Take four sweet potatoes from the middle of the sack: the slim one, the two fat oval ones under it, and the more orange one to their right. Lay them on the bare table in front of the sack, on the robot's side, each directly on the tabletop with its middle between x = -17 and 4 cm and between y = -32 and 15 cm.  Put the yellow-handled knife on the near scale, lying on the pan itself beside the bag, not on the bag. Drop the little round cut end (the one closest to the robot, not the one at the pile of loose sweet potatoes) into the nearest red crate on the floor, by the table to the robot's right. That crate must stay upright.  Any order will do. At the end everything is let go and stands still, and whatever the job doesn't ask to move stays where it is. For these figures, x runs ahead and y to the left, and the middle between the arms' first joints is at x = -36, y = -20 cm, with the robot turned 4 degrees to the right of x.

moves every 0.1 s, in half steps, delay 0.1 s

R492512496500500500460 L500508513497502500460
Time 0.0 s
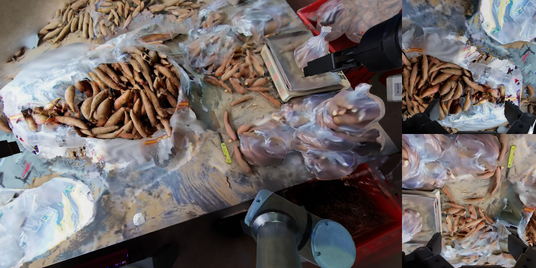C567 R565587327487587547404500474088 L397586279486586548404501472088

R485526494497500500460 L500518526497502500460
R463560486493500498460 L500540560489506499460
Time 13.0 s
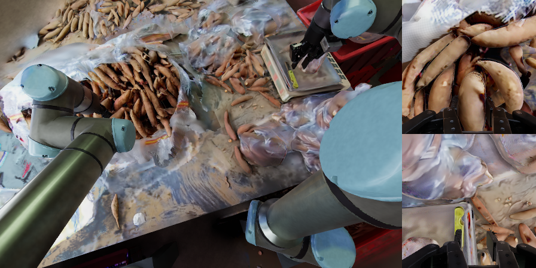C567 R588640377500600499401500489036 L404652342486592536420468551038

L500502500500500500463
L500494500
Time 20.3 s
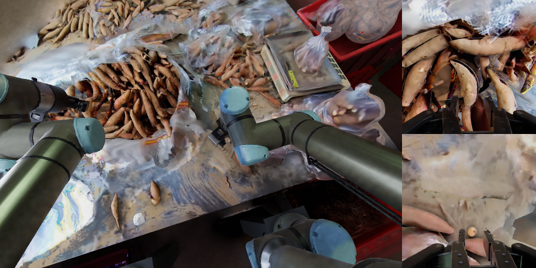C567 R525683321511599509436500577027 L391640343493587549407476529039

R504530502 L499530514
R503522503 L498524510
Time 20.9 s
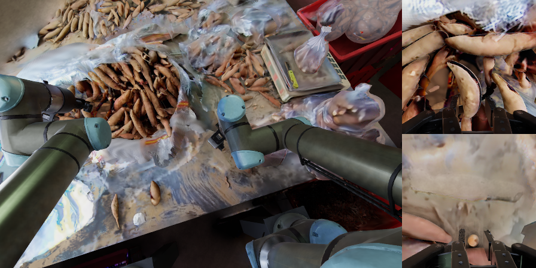C567 R525688321511599509436500577027 L391647346493587549407476529039

R500508500 L499510506500500500461
R500506500 L500504503500500500461
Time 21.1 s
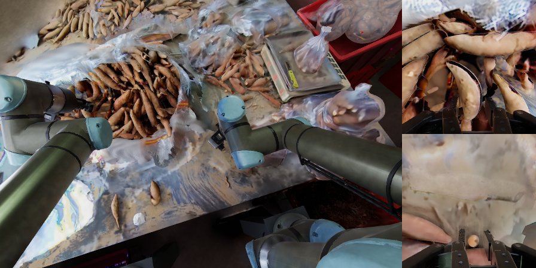C567 R525688321511599509436500577027 L391648346493587549407476529039

R500504500500500500473 L500502500500500500462
R500502500500500500473 L500502500500500500471
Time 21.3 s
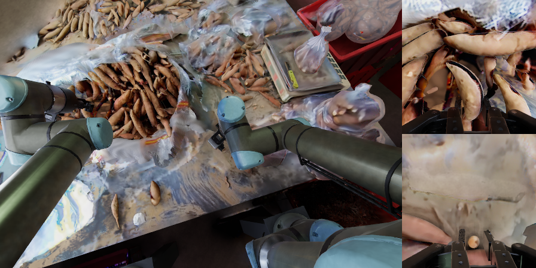C567 R525689321511599509436500577026 L391648346493587549407476529029

R500502500500500500474 L500502500500500500471
R500502500500500500485 L500502500500500500471
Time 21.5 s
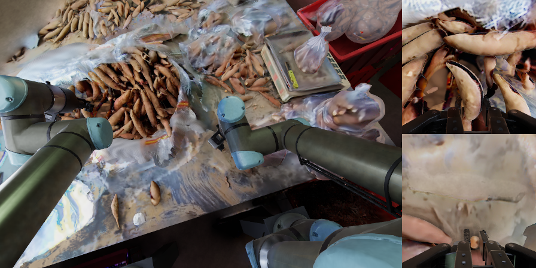C567 R525689321511599509436500577015 L391648347493587549407476529029

R500500500500500500485 L500494500
R500500500500500500485 L500486500
R499492498 L500474500
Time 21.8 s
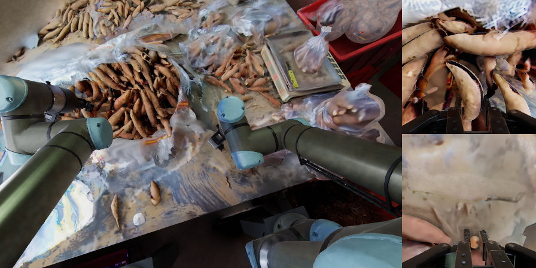C567 R525689322511599509436500577015 L391647346493587549407477529029

R499486498 L501466502
R499474498 L500450500
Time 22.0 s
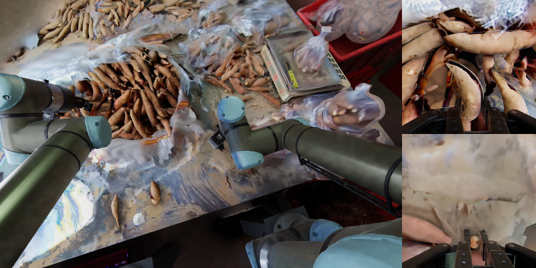C567 R525688321511599509436500577015 L391645346493587549407477529029

R498470501 L500438500
R497452500 L500440503
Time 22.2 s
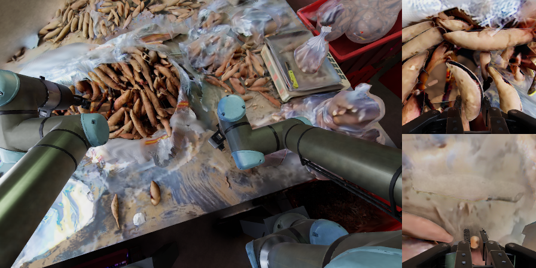C567 R525686321511599509436500577015 L391640346493587549407477529029

R496438501 L500456503
R497440503 L500478500
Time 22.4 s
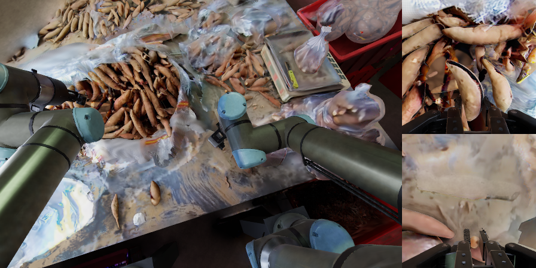C567 R525681321511599509436500577015 L391636347493587549407477529029

R500456503 L500488500
R498480501 L500496500
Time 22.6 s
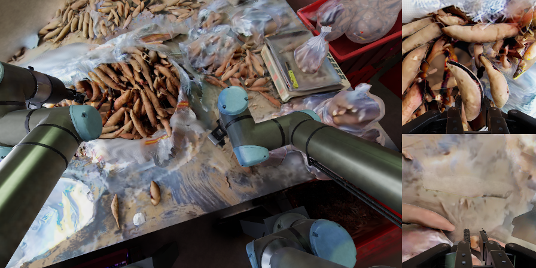C567 R525677321511599509436500577015 L391635347493587549407476529029

R500490503
hold
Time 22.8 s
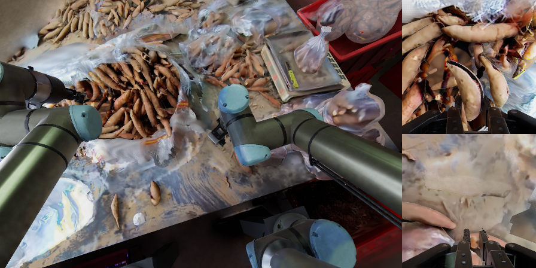C567 R525675321511599509436500577015 L391635347493587549407476529029

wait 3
R509486498 L511498488
R518476493 L522500477
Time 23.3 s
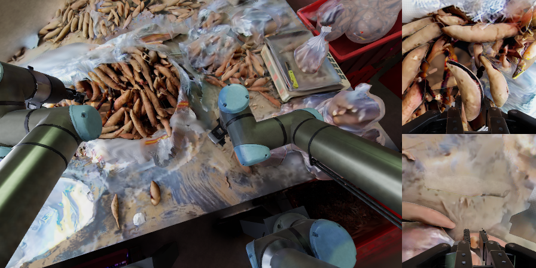C567 R525675321511599509436500577015 L391634346493587549407476529029

R542444481498502501490 L554504445496498498490
R558424470 L574506423493494495490
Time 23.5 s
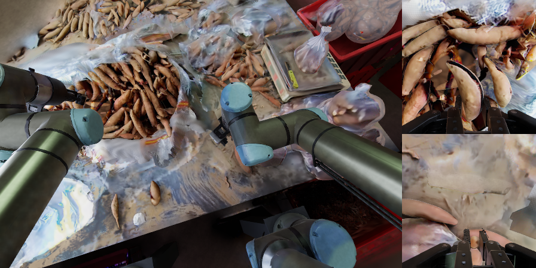C567 R528671320511599509436500577015 L394634343493587549407477529029

R582400464498506501490 L598506399491492495490
R588396462 L603506392489490493490
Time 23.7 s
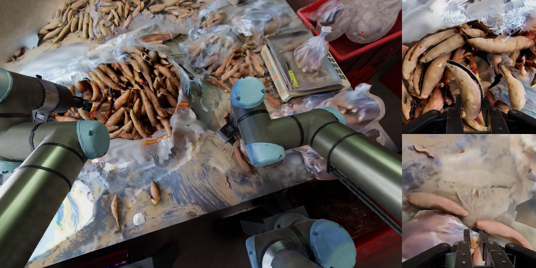C567 R535663317510599508437500577015 L403635334494589546406479527029

R603400464500508503490 L609510390486488493490
R611406468500506503490 L609512390485486491490
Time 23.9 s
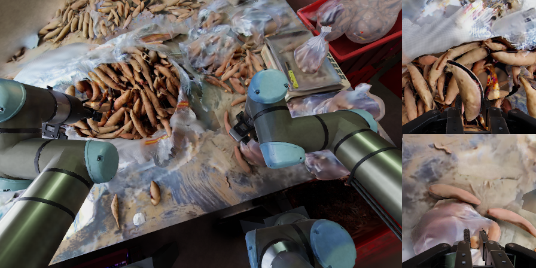C567 R543653313510599508438500579015 L412635324494590542405483525029

R625424475498508504490 L610524394484486493490
R630434478498506501490 L612532397484486493490
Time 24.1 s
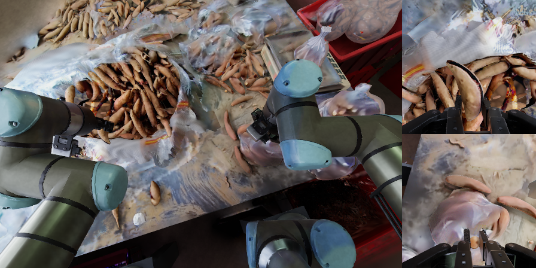C567 R555646311509599507440500580015 L422636314495592538403486521029

R638450482498508504490 L613548407484486493490
R639454484500508503490 L616554412484486493490
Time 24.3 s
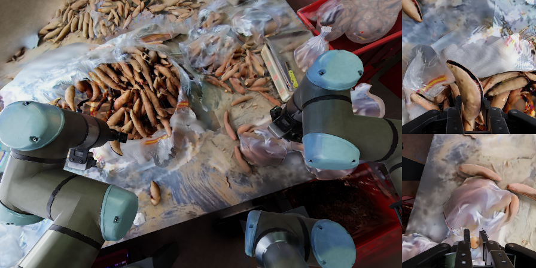C567 R567641309509599506442500582015 L433640305495594533402489517029

R642460484498510504490 L616568420484486493490
R641460485498510501490 L615572426484486493490
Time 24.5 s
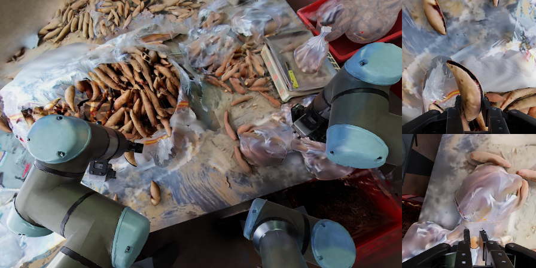C567 R580637308508600505445500583015 L444645298496596528401492513029

R644464480498510504490 L612580428485486491490
R643470478498510504490 L612580428486488493490
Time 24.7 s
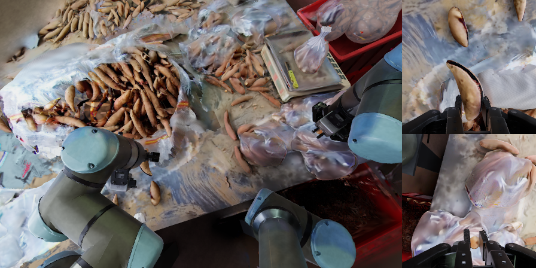C567 R593634306507600505447500585015 L454652292498597523401496509029

R644480470498510504490 L588598437488490495490
R643486465498510504490 L568612447489492496490
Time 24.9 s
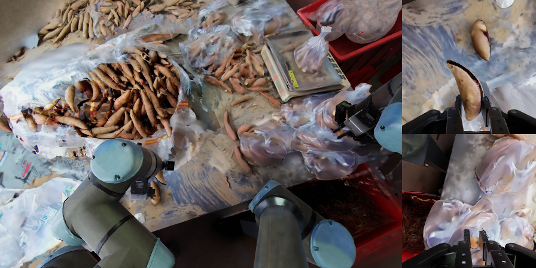C567 R606631304506600504450500587015 L463660285499598519400498506029

R641496457498508504490 L532618463492494496490
R641502454498508504490 L518612472496496498490
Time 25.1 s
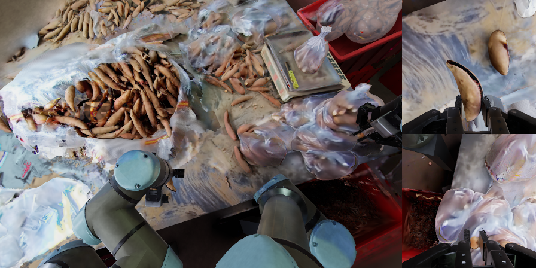C567 R619631300505600503453500588015 L467671282500599516400499504029

R636512448497510503490 L503586487
R635518443500510503490 L502566493
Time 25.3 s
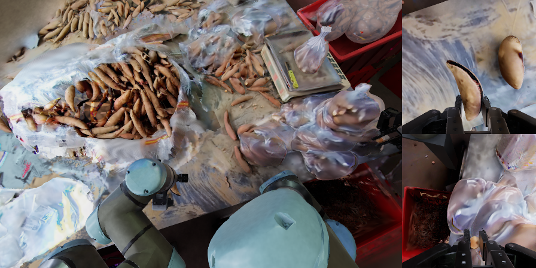C567 R632631296504600502455500589015 L468680280500599516400500503029

R630528437500510503490 L499540498
R629534433500508503490 L497534497
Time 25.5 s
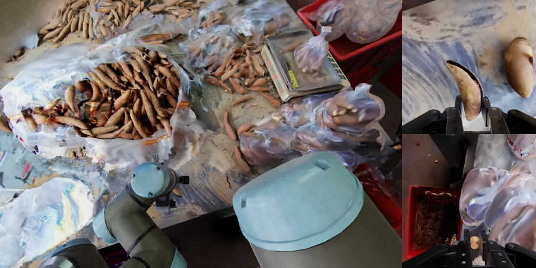C567 R644634290503600502458499591015 L468684280500599516400500503029

R626540430497508503490 L499518498500500500516
R624542427497508503490 L499510498500500500516
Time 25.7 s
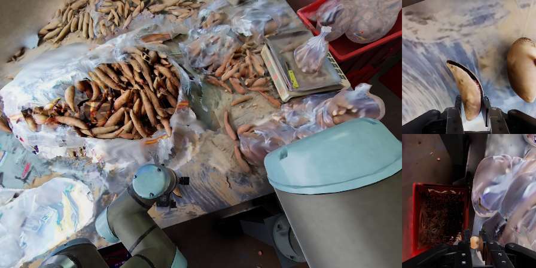C567 R655637284502600501460500592015 L468686280500599516400500503029

R621548426497506503490 L499502498500500500516
R618552429500506503490 L499502498498500501510
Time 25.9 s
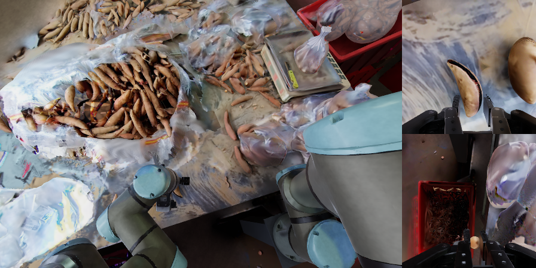C567 R666641277501600500463500593015 L468686280500599516400500503045

R613566433500506503490 L499486498
R610576435500506503490 L499472498
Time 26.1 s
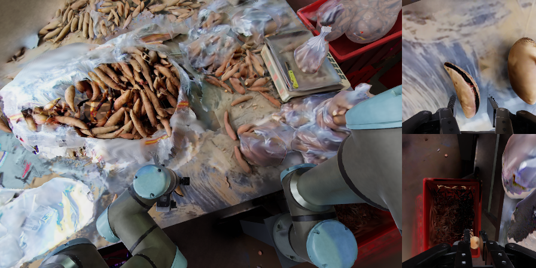C567 R677647271501600500464500593015 L468686280500599515400499503045

R598594443 L500434503502502499493
R589604447 L499408506503504500493
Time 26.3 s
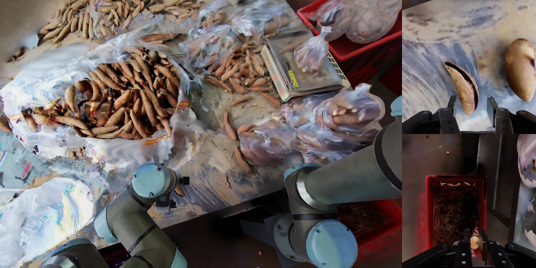C567 R687655265500600500465500594015 L468681280500599515400499503045

R571620457 L488388520507514502493
R559630464 L480390532509520505500
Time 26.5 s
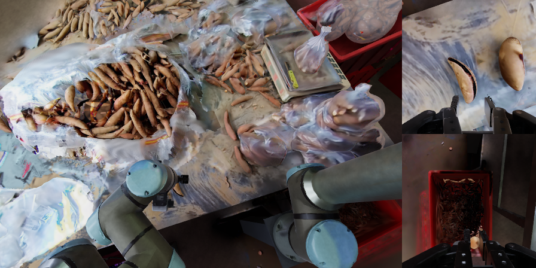C567 R694665261500600500465500594015 L467671281500599517400499506038

R542640476 L457402561515530506500
R532644482 L442410581518534506500
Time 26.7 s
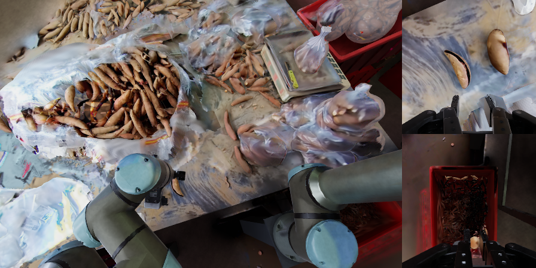C567 R699677258500600500465500594015 L465661285500598521401497514038

R520650486 L427416597522542508500
R515650490 L429414600523544509500
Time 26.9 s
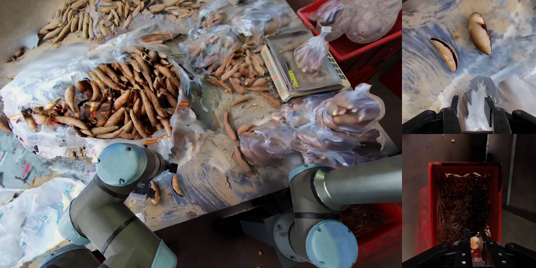C567 R701691257500600500465500594015 L458654294501596527404493526038

R511640494 L428422604525548511500
R509630495 L424428606525548511500
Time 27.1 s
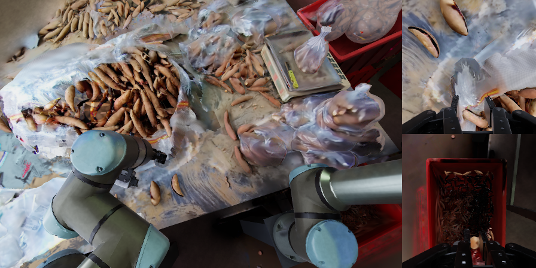C567 R702704256500600500465500594015 L452646303502594534409488540038

R506594495 L421442612523550509500
R503566497 L421450615523548509500
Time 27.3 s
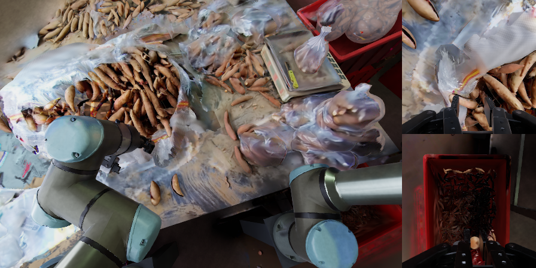C567 R703714256500600500465500594015 L445640313505591541417481552038

R502526499 L419470619520544509500
R500512500 L417478620520540509500
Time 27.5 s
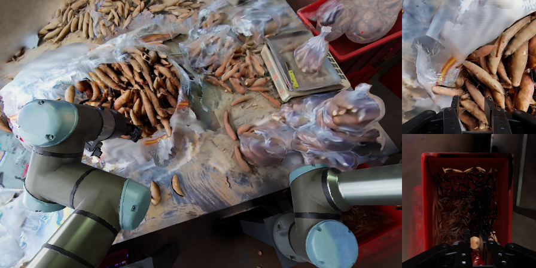C567 R703718256500600500465500594015 L437636324509588546426475562038

L421492615516532507500
L429494605512526505500
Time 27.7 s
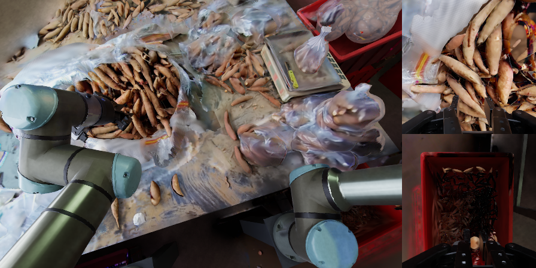C567 R703718256500600500465500594015 L430635335512586550434469569038

L450500575507516502500
L465500552504510502500
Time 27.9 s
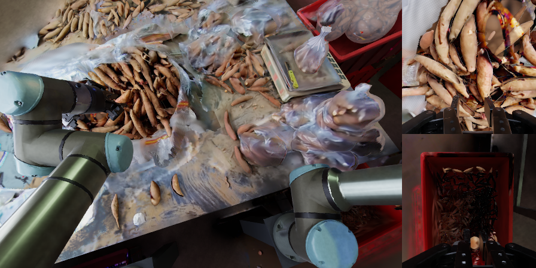C567 R703718256500600500465500594015 L424635343515584551439467572038

L485502523
L493500511
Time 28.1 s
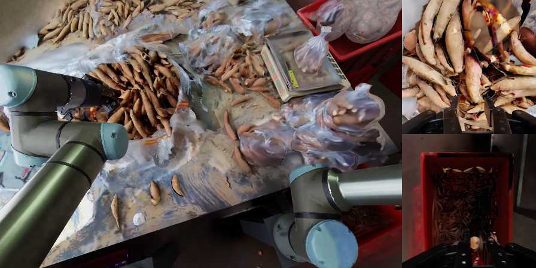C567 R703718256500600500465500594015 L422635346515584552440466573038

hold
hold
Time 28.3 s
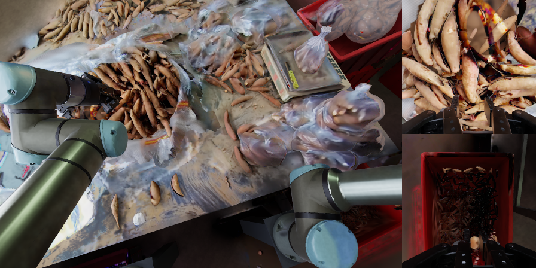C567 R703718256500600500465500594015 L422635346515584552440466573038

R502514499 L502512506
R502528499 L503522513
R505572496 L506540523
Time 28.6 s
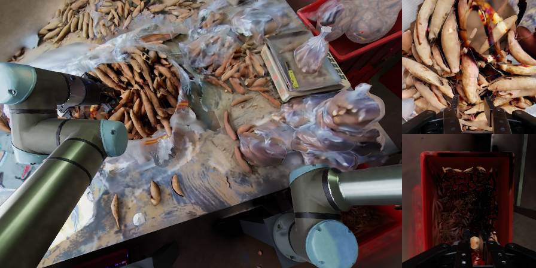C567 R703720256500600500465500594015 L423636347515584552440466573038

R506600495 L509550529
R509634492 L510548528
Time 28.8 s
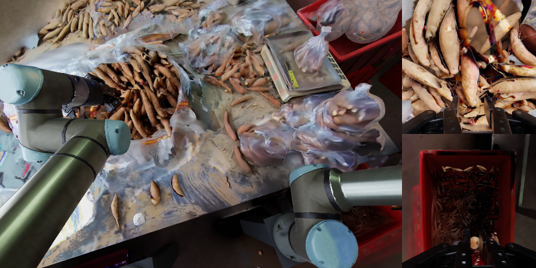C567 R704728255500600500465500594015 L423641349515584552440466573038

R509642492 L509540524
R509650492 L507528518
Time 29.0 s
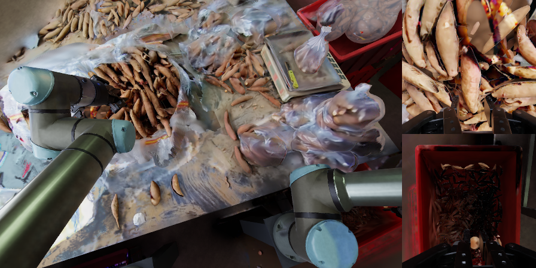C567 R705741254500600500465500594015 L424644351515584552440466573038

R508650494 L504522515
R509650492 L505518512
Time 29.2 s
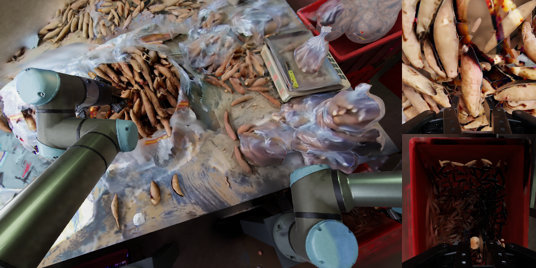C567 R706754254500600500465500594015 L424647353515584552440466573038

R509650492 L503518510
R509640492 L503516510
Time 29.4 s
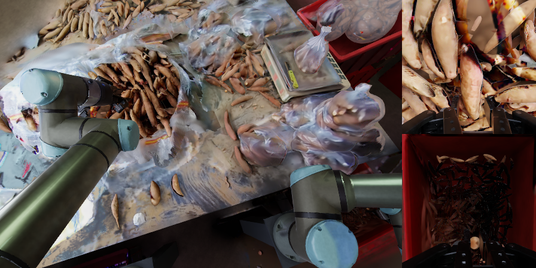C567 R707767253500600500465500594015 L425648354515584552440466573038

R506630495 L503514510
R503594495 L504510507500502500463
